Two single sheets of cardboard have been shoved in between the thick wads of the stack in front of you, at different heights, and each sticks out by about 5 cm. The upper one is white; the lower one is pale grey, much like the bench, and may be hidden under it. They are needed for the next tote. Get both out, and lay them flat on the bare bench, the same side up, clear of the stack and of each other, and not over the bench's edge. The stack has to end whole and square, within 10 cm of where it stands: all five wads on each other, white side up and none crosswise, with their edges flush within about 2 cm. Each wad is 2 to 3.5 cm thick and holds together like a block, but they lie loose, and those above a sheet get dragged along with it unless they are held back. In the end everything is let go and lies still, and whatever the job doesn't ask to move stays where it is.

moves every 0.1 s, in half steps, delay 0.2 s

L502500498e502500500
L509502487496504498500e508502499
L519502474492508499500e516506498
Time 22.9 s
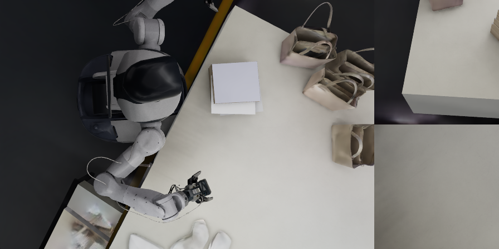C588 R543914184575558531538499408127e427911183 L568936404589526463462501408126e458957384

L532502459490510497500e526508495
L541500446488514497500e536512494
L547498429483518496500e543512492
L553496414481522496500e549512491
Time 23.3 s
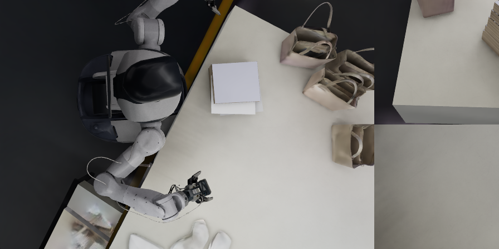C588 R543914184575558531538499408127e427911183 L573936397587522456455496411126e462958384

L558492400479526496500e557512490
L559486385479530496500e565510489
L559480369482534498500e571508487
L555474354484536498500e577504486
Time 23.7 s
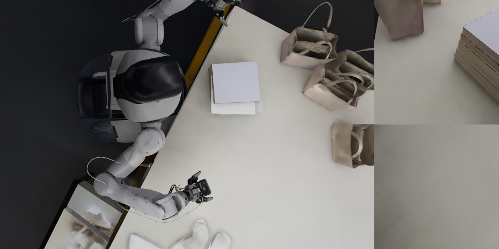C588 R543914184575558531538499408127e427911183 L584935377578513439440486421126e473960382

L548466340486540497500e581500484
L539462329488542497500e585494481
L528458322492544499500e588488481
L513458316496546498500e590482479
